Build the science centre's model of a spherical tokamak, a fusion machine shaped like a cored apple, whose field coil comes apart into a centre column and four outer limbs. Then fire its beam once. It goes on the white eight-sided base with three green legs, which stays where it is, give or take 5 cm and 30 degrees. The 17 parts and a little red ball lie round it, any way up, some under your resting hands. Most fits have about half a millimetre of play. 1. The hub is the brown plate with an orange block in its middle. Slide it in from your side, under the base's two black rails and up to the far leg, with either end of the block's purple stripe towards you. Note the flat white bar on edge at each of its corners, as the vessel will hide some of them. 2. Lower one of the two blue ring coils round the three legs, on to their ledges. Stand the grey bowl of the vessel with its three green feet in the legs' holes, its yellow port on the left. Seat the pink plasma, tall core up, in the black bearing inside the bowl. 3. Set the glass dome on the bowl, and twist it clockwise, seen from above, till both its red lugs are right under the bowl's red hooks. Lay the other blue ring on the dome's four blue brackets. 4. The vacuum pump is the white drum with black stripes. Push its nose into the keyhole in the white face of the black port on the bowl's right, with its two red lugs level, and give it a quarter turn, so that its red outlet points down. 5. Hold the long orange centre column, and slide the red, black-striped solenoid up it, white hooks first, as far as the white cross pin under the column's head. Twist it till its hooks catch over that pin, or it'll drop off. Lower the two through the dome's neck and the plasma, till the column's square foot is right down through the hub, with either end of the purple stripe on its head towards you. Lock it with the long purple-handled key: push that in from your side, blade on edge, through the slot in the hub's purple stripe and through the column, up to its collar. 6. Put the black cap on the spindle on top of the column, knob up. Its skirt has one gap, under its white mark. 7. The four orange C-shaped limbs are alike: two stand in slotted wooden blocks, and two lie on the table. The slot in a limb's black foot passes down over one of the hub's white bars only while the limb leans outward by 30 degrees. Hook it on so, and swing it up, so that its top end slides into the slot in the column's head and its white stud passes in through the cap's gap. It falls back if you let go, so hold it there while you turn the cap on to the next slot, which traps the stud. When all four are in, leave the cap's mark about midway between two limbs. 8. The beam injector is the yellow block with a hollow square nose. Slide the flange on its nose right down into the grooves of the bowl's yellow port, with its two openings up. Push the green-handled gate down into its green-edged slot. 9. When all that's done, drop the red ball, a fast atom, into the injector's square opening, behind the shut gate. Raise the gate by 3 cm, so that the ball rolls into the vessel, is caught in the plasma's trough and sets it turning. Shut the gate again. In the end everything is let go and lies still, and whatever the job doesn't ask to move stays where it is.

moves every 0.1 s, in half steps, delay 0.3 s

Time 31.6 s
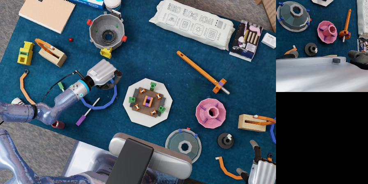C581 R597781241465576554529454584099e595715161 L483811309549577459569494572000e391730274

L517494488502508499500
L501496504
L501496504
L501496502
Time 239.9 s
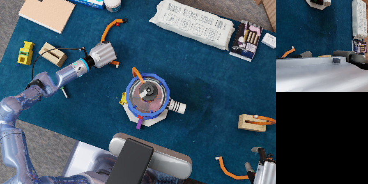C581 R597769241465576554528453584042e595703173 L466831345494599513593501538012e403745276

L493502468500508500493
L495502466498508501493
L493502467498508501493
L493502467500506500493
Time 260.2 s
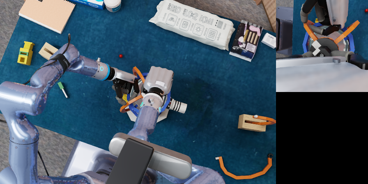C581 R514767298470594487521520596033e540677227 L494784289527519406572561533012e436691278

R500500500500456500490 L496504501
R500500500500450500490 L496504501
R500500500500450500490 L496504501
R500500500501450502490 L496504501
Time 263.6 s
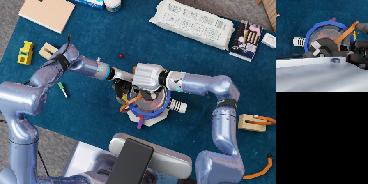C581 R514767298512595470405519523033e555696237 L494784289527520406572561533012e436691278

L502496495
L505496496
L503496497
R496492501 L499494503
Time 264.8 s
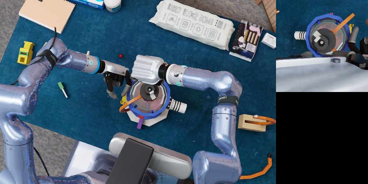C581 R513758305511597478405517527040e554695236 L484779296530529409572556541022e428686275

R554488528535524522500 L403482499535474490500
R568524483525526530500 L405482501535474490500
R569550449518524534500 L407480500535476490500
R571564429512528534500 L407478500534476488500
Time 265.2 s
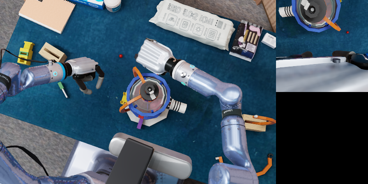C581 R518751318502600509409498541040e564691229 L462774300545552427566535566022e405675262

R567554429513532532500 L405476505536476488500
R572552431510540528500 L401478506538474487500
R576548438508544525500 L398480509539474489500
R583544444506546517500 L397480508539474489500
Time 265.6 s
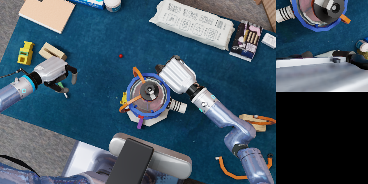C581 R532760308486595527420473554040e585701214 L442770301558567453556509582022e391674250

R586542448505548513500e527572411 L392480511539474491500
R586544448501548508500e516564416 L402482510535476492500
R587546445498546505500 L412484509532480493500
R584546444496544501500 L441488505521488495500
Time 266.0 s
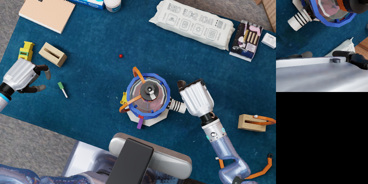C581 R549771296486591540444460572040e596716195 L423765304568571485541479589022e382682249

R586550443495542498500 L463492504514492497500
R581552441492540496500 L484496503508496499500
R580552437490542495500 L494498502
R572554431487540494500
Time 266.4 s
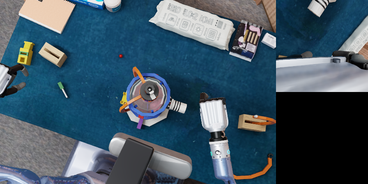C581 R567780285501591541470461587040e598727181 L408762305572569506529461587022e375692248

R568556426487538494500
R560558421487536494500
R555558418487536492500
R545560415484534491500
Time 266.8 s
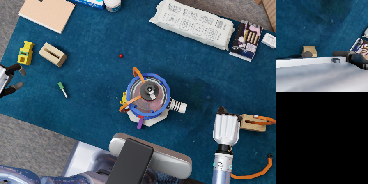C581 R584791272518593532494469595040e596735173 L406762305572569509528459587022e374694248

R540562412482532491500e478544480
R529568412480532490500e473552484
R518570411479530488500
R498576414480526490500
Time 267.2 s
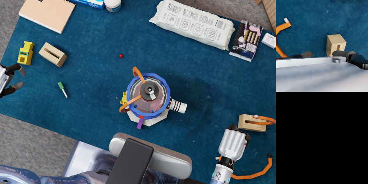C581 R595803255531594515516479597041e592745166 L406762305572569509528459587022e374694248

R486576414479524488500
R476568428482520491500
R474560437484518491500
R483540457489512493500
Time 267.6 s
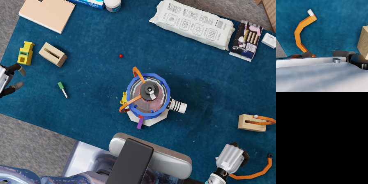C581 R597818236541591493534492594041e584757163 L406762305572569509528459587022e374694248

R488526472493506498500
R497510486
R499504496
hold
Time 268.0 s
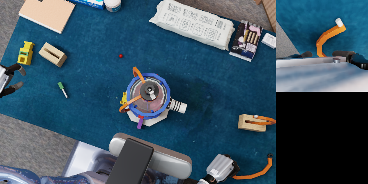C581 R593829225544587480543499590041e575767161 L406762305572569509528459587022e374694248

hold
R500500500500502500482
R500500500500502500482
R499500498500500500492
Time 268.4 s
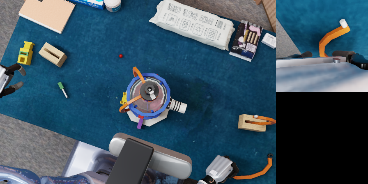C581 R593830225545587479543500590041e574767161 L406762305572569509528459587022e374694248

hold
hold
hold
R508512497
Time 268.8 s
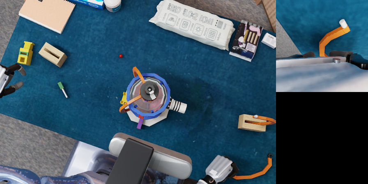C581 R593830225544587478544500590029e574768161 L406762305572569509528459587022e374694248

R513520494
R511522494
R509518495
R506516498
R502512499
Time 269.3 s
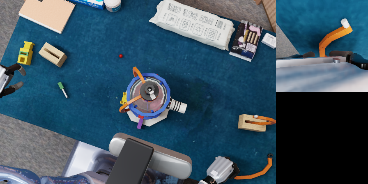C581 R594832224545587479544500590029e574768161 L406762305572569509528459587022e374694248

R502510499
R504512499
R504514499
R502512499
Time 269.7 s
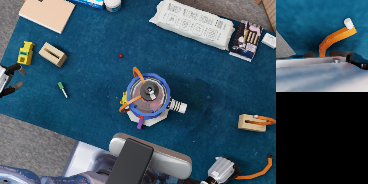C581 R596835223545587478544500590028e573768161 L406762305572569509528459587022e374694248

R499506503
R497502503
R497500503
hold
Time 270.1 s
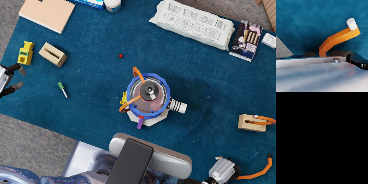C581 R597837222545587478544500590028e573768161 L406762305572569509528459587022e374694248

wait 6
R500502500500500500473
R500504500500500500473
R502506499500500500492
R499506498500500500492
R499504498498500501492
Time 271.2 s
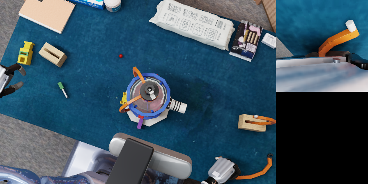C581 R597837223545587478544500590012e573768161 L406762305572569509528459587022e374694248

R499500496
R499478496
R499456498
R503468497
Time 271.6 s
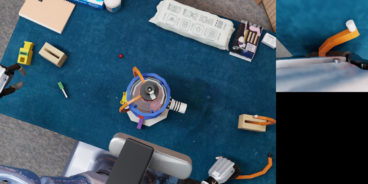C581 R597837223545587479544499590012e573768161 L406762305572569509528459587022e374694248

R504492494
R504500494
R504500494
R504500494
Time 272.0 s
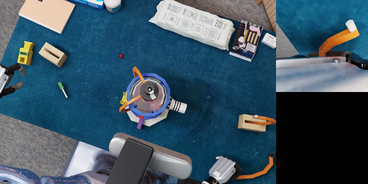C581 R596832223544587479543500590012e575766160 L406762305572569509528459587022e374694248

R504500494
R503500497
hold
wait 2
R501494496501498504492
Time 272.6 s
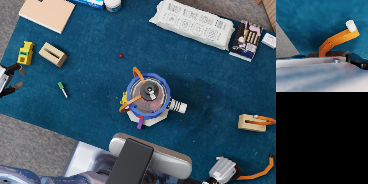C581 R597832223544587478544500590012e576765160 L406762305572569509528459587022e374694248

R499488492503494508492
R495476485504486518492
R491468480505480528492
R494458470505476532492
R491454467506472536492
R493452467506470536492
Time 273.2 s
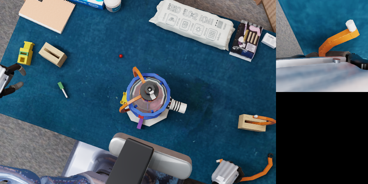C581 R596828220536592484538502593012e581755156 L406762305572569509528459587022e374694248

R491452467505470534492
R488452472503468535492
R485452475503468535492
R477454487501468534492
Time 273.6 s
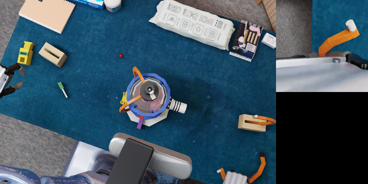C581 R595819213510599495520503598012e591727153 L406762305572569509528459587022e374694248

R469458496500470536492
R455460515498472537492
R444462528496474537492
R426468549491476537492
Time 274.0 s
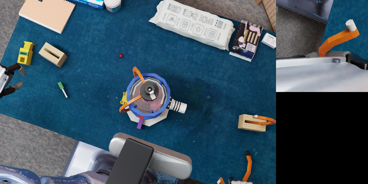C581 R590809209481598497500503600012e592707159 L406762305572569509528459587022e374694248

R419476561486478534492
R410478571486480534492
R412482570486482532492
R409482569484482533492
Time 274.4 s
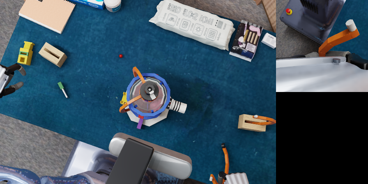C581 R577802216454588487482505598012e593700169 L406762305572569509528459587023e374694248

R408482571484482533492
R406480572486482532492
R410482571486480532492
R426486561489484525492
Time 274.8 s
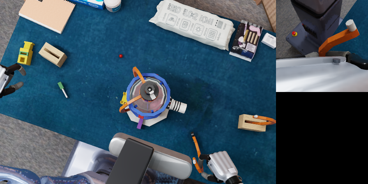C581 R559797230435571471469511595012e593698183 L406762305572569509528459587023e374694248

R440488552493488517492
R465492535495494510492
R484496522
R494500508
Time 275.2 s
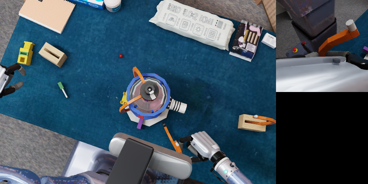C581 R542793244426552458457512590012e593701197 L406762305572569509528459587023e374694248

R495500504
R496500501
R496500501
R496500501
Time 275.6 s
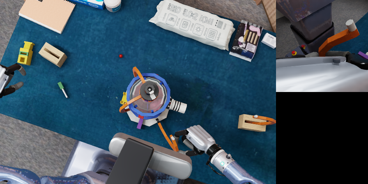C581 R539793248425549456455512589012e592702201 L406762305572569509528459587023e374694248

R496500501
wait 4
R493494515
R489492529
R489492525
R494496519
R494498519
R494496519
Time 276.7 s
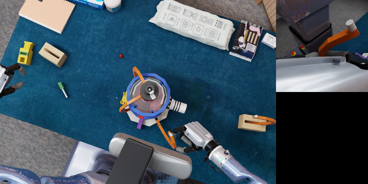C581 R537792251425549456455511589012e591701203 L406762305572569509528459587023e374694248

R497498516499500498492
R499498511
R499500509
R498500511
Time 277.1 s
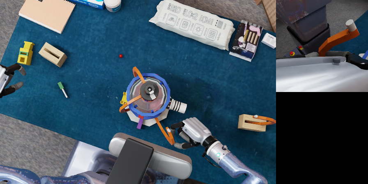C581 R535791255425549455455512588012e590701205 L406762305572569509528459587023e374694248

R496500514
R498500511
R500502506
hold
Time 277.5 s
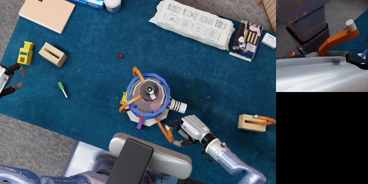C581 R535791257426550455455512588012e590701206 L406762305572569509528459587023e374694248

hold
hold
hold
hold
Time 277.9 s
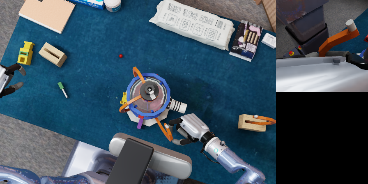C581 R534791258426550455455512588012e590701207 L406762305572569509528459587023e374694248

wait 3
R500502500
R500504500
R500504500
R503504501
R504504501
R501502497
R499502496
R496502495
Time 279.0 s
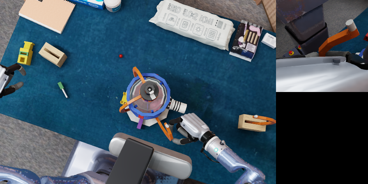C581 R534791258426550455455512588012e590701207 L406762305572569509528459587023e374694248

R494502496
R499502496
R503502497
R504502499
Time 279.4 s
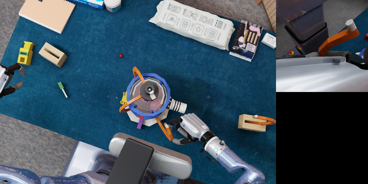C581 R534792258426550455455512588012e590702207 L406762305572569509528459587023e374694248

R504502501
R502504499
R499504498
R497506499
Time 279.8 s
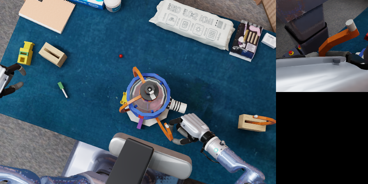C581 R534792258426550455455512588012e590702207 L406762305572569509528459587023e374694248

R497506499
R499504498
hold
hold
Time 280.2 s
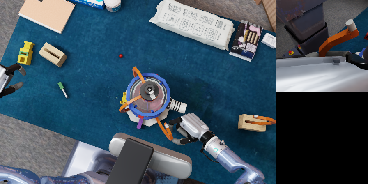C581 R534793258426550455455512588012e590703207 L406762305572569509528459587023e374694248

hold
R500502500
R500504500
R500510500
R500514500
R501514502
R501516502
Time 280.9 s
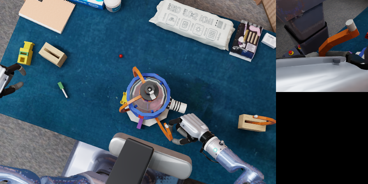C581 R534794258426550455455512588012e590704208 L406762305572569509528459587023e374694248

R497504510493500498492
R494494519485500493492
R494486525483500487492
R492484526483500487492
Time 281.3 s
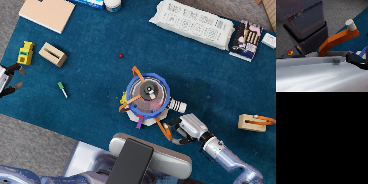C581 R534796258425548455455512588012e590705209 L406762305572569509528459587023e374694248

R488482534478498484492
R486478541475498481492
R489482537479496482492
R493488530484496484492
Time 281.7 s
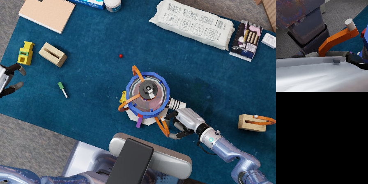C581 R531791263427545449456527586012e583697215 L406762305572569509528459587023e374694248

R496494520490496489492
R500498513495498491492
R503502508498500494492
R506504504
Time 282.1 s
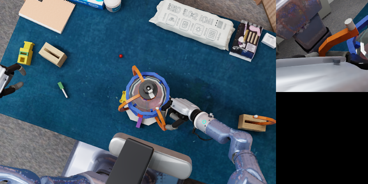C581 R527787270431543441459543580012e571689223 L406762305572569509528459587023e374694248

R508504504
R506504504
R505504502
R505504502
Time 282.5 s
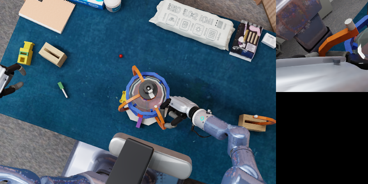C581 R527787271433543440459546579012e568688225 L406762305572569509528459587023e374694248

R507504502
R507504502
R505504502
R505504502
R507504502
R507504502
R505504502
R504502507497500497492
R501502510494500496492
R496500514492500494492
R492498520487500494492
R496500512492498496492
R497502510494498494492
R496502514491500492492
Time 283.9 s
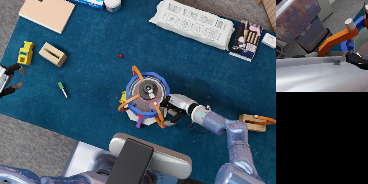C581 R526786273432540439461551577012e564688227 L406762305572569509528459587023e374694248

R497502510494496494492
R499502509494498494492
R498502511494500494492
R498502511494498494492
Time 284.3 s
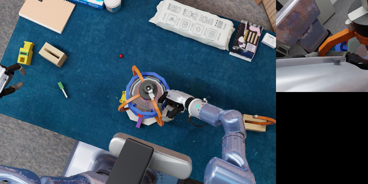C581 R524785276433538436462556573012e557688231 L406762305572569509528459587023e374694248

R500504506496498495492
R499504504496498495492
R500504506496500495492
R503504503
